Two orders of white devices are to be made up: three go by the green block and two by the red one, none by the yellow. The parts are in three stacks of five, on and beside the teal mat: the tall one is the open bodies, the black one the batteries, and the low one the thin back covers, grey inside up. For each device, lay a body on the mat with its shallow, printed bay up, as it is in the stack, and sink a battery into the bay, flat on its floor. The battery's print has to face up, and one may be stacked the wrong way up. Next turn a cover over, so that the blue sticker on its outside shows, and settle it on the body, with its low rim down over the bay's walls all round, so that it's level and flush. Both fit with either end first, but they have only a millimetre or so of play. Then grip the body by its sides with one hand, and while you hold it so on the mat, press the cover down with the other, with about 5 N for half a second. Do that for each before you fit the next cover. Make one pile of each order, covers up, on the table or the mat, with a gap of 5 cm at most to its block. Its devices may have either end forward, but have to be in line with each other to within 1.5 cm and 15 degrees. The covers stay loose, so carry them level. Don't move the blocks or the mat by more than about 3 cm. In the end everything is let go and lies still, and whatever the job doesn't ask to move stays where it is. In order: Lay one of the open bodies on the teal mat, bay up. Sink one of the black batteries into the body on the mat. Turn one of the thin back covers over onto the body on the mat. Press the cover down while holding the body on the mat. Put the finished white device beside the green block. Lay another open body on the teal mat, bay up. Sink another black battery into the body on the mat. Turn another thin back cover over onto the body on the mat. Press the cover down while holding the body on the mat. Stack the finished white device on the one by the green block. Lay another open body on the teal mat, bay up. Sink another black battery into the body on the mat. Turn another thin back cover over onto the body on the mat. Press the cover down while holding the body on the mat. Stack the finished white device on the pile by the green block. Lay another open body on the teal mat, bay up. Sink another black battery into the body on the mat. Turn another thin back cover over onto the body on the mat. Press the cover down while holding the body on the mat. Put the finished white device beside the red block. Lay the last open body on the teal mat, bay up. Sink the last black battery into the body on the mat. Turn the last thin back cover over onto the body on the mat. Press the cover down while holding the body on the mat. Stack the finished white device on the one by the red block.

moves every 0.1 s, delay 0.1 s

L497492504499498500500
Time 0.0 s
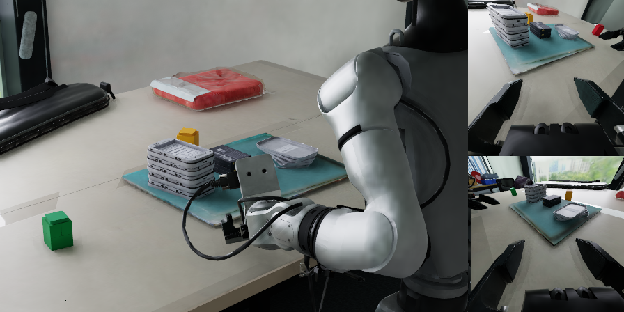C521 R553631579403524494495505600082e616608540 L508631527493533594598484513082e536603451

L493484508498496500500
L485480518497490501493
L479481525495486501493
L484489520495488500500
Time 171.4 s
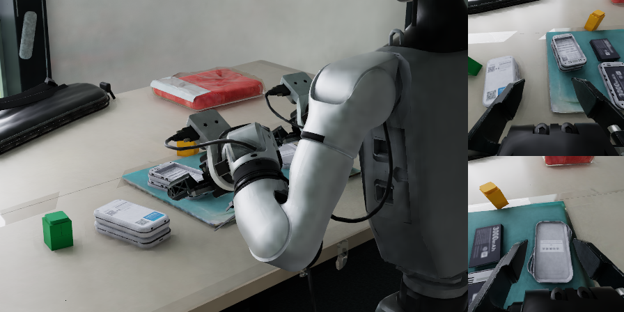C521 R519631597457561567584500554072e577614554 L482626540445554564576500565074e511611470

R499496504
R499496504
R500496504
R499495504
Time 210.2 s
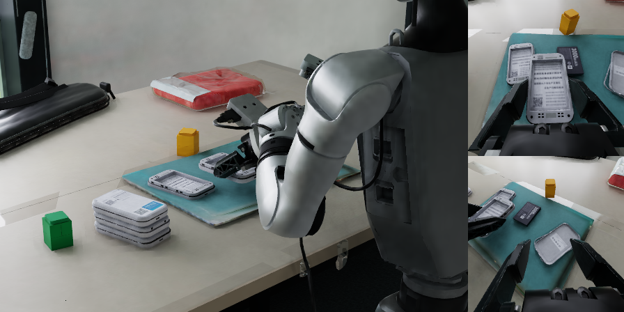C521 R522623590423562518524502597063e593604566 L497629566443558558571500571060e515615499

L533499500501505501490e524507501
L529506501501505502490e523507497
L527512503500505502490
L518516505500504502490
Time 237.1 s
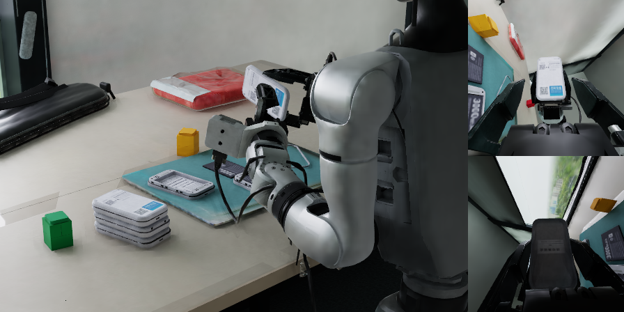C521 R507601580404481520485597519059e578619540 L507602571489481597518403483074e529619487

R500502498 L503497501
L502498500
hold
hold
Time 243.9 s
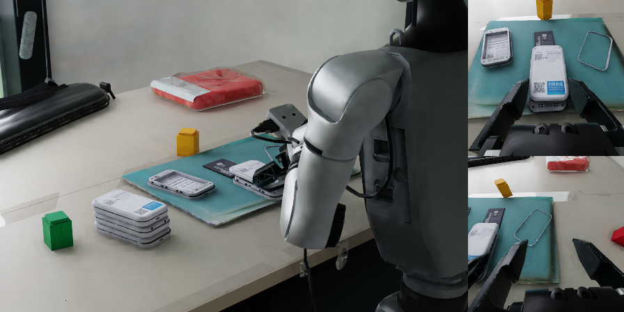C521 R537625590445557561575502567072e595616548 L512632565449557564577498563059e520617496

R502500503 L497500500
R503500504 L497500500
R503500503 L497501499
R502499503
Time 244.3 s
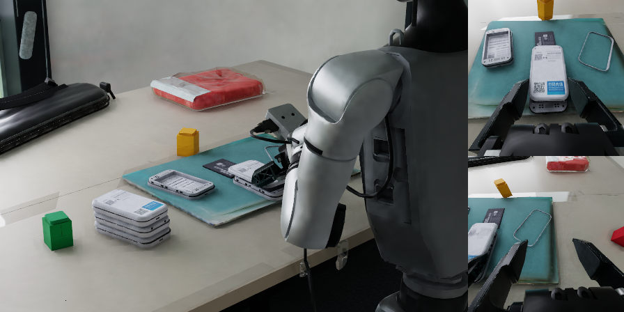C521 R537625591445557561575501566072e595616549 L511632565448557564577498564059e520617496

R501499502
hold
hold
hold
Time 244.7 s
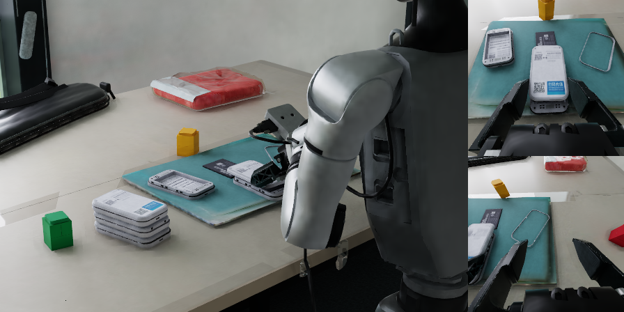C521 R538625591446557562576501566072e595616549 L511633565448557563577498564059e520617495

hold
L503501495
L506502490502499499490
L508502490503499499490
L508502492503500499490
L506502496
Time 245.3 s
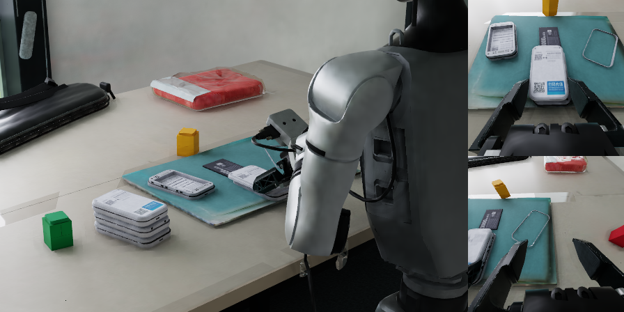C521 R538624591445557562575501566072e595616549 L512634562447557563575496566059e522618493

L504502498e507502496
L504502500e508502499
L505502501
L504502501
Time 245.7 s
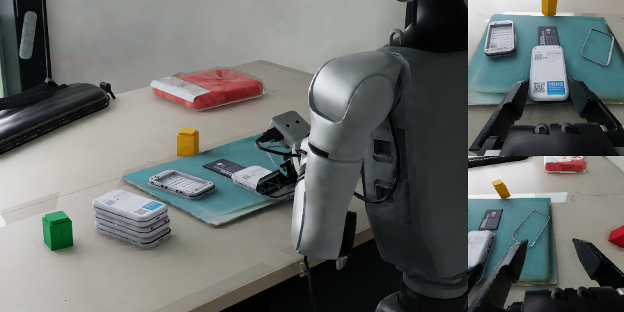C521 R538624591445557562575501566072e595616549 L513634561448556564575495566059e523618491

L504501501
L504502501498501501490
Re505498502 L503501501498501502490
Re505497503 L503501500497501503490
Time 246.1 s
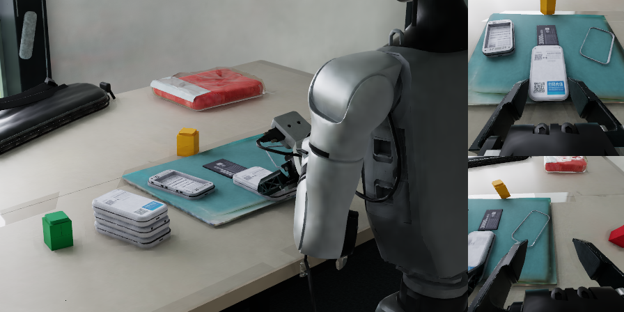C521 R538624592446557562576501566072e595616549 L513634562447557564575496566059e524619492

R499501498 L502501500497501503490
R499502498 L502501500498501502490
L501501499e508501500
L502501499e509501499
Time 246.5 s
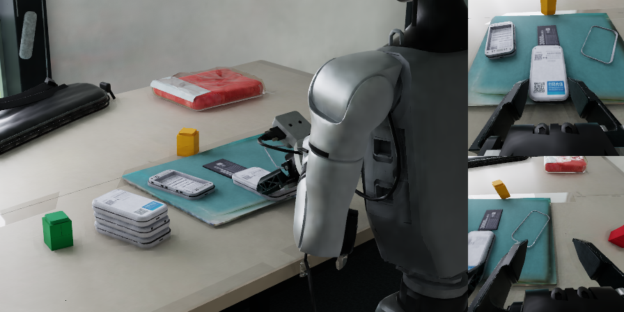C521 R538624592445556562575501566072e596615550 L513634562446556562575500566059e524618493

L502500499
L501500500499501501514
L502500500500500500512
L502499500500500500507
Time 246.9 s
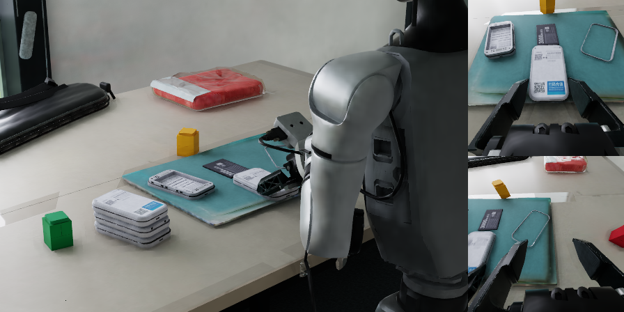C521 R538625591445557562575501566072e597615550 L513635562446557562576501565066e526619492

hold
hold
hold
L501495500
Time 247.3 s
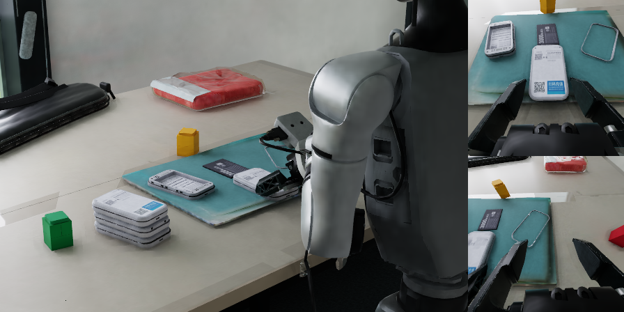C521 R538625592446557562575501566072e597615550 L514635562446557562576501565070e526619493

Re502499501 L500495500e498499502
L501492501
L498490501500504499500
L496488500499508499500
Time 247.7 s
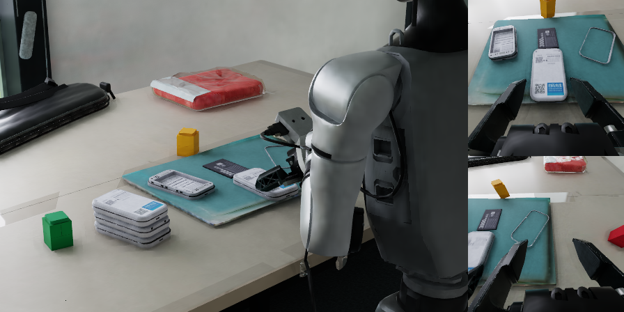C521 R538625592446557562576501566072e597615550 L514632562445556562576502565070e525619493

L492489500498514498460
L489492500497518498460
L488495500496521498460
L488495500496522497463
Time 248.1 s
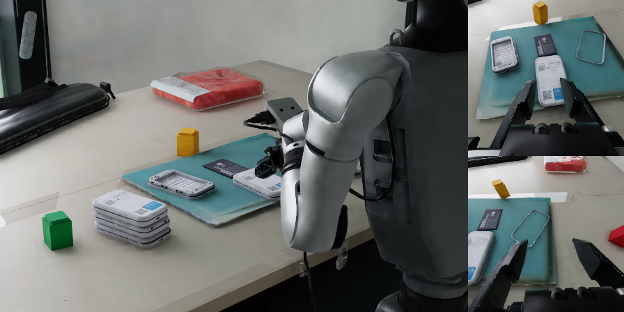C521 R538625592446557562575501566072e597615550 L510629562456558569585503552031e519617494

L488495500496522497476
L488495500497522496494
L488497500497522496500
L487496500497521496500
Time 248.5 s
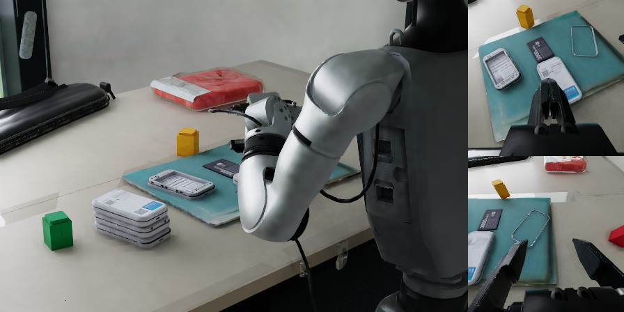C521 R538625592445557562575501566072e597615550 L507627561478562576597503526000e506612492

R494501492 L486495501497520497500
R487502484 L483493501497520498500
R479501475 L485494501498518498500
R476501471502500500500e481507490 L485494501498516498500
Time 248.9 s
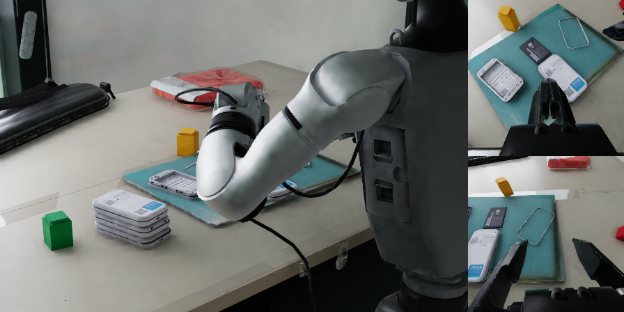C521 R535626588445557561576503565072e594616548 L503626560501566575600500498000e495602489

R477501472e483506490 L488495502499513498500
R476501471 L486494502499512499500
R474502470 L485494502500511499500
R473503468502500500500 L483492502500511500500
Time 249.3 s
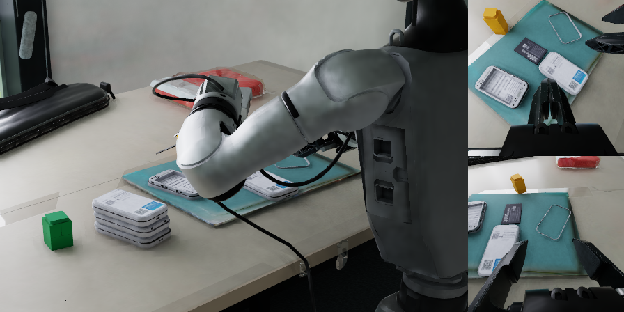C521 R527627578446557562576501565072e588618544 L501625559518568571598497479000e489594488

R481501478 L486493502501507500500
R482500479 L486492502501507500500
R482500480 L485492502501508500500
R486500484e490500492 L485491503501505501500e496489503
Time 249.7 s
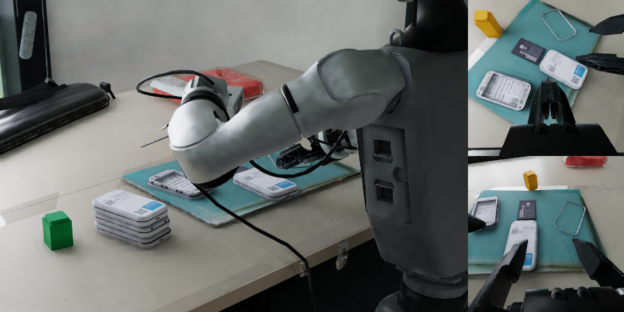C521 R521628569447557563576500565072e582620540 L499625559528569567594495466000e488590488

R494498493e497500500 L488493503e498493501
R492498491 L489492502501501501500
R492498491e496499500 L489491503e498495501
R493498493e497499503 L489491503503499502500e499496500
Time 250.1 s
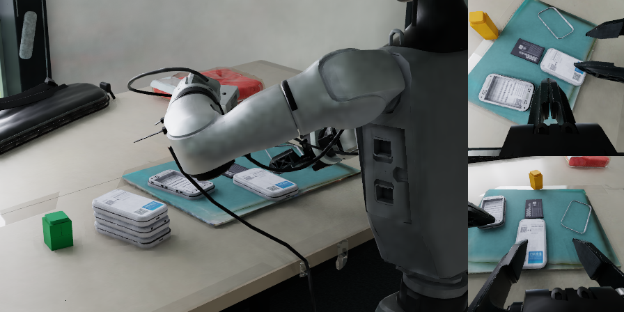C521 R518628566447557563576499564072e580620538 L497625559532570564592494460000e487588489

R493498493501500502500 L489491503503501501500
R493499492e496500500 L490491503e498495501
R493499491 L487491503502500501500
R495497495e496499502 L489491503e499496501
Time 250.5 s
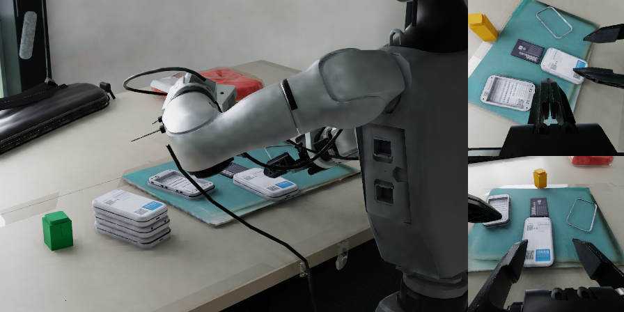C521 R517629564447556563577500564072e579619539 L497625559535570563590494457000e487587489

R493498493 L487490504502501501500
R494498494e496499504 L488490504e499495502
R493500492 L488490504502503501500
R494498494e497499501 L491491503e499496502
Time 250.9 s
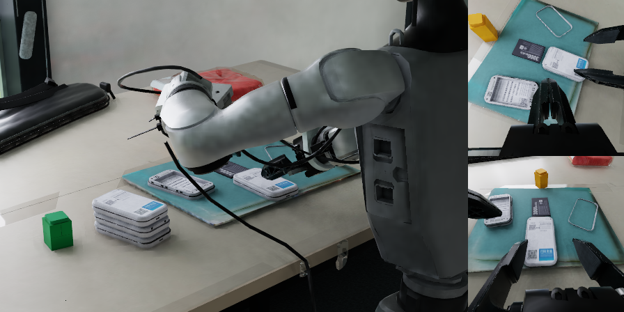C521 R515629563448556564577499564072e578619539 L496625558537570561589493454000e486586490

R494500494 L489490504502502501500
R495498495e497499502 L490490504e499497502
R494499494 L489490504503501501500
R495498495e497499501 L490491504e499496501
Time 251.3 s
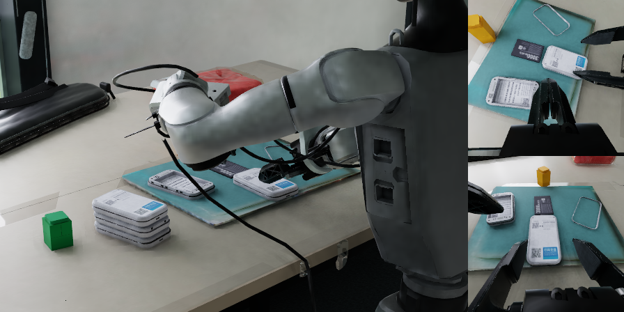C521 R514630562447556564577499564072e578619539 L495624558540571558586492450000e486586491

R494499494 L490490504503502501500
R494497494 L491490504
R495497495 L488490503502503500500
R497496498 L488489504502505500500
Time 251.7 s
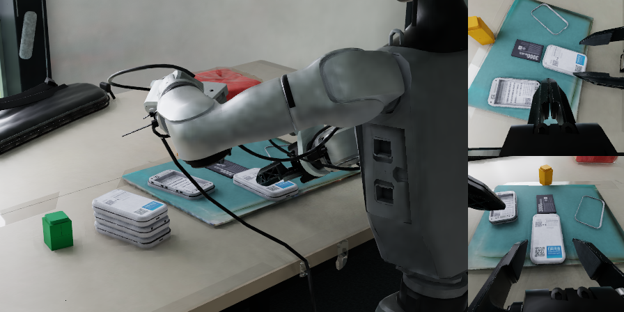C521 R514631561447556564577499564072e577619540 L494624558543571556584492446000e486585492

R497496498 L488489504502503501500
R497496498 L490491503
R497496498 L492491503503498501500
R498497499 L492490504503498501500
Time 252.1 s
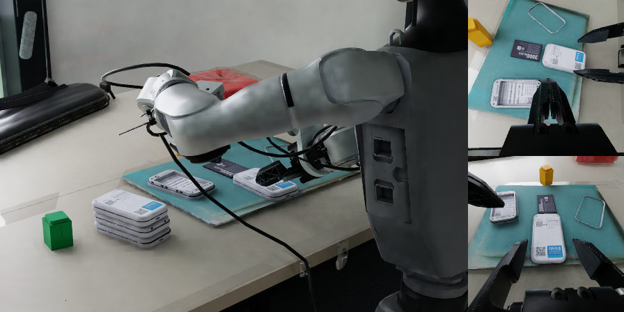C521 R513630560447556564577500564072e577619539 L493624558546571553581491442000e486584494

R499498499 L492490504503498500500
R499498499 L492490504503498500500
L494492503503498500500
L496494503
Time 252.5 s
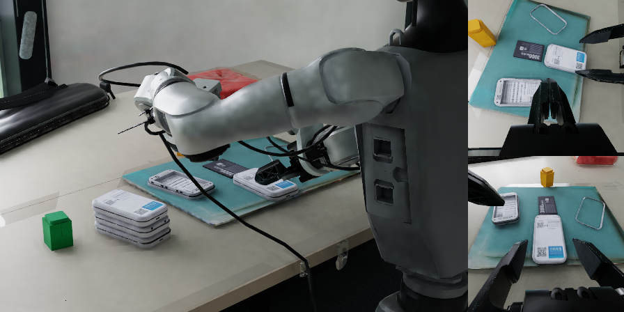C521 R513630560446555564576500564072e577619539 L491623558545571555582492443000e486584494

L498496502
L499498501
hold
hold
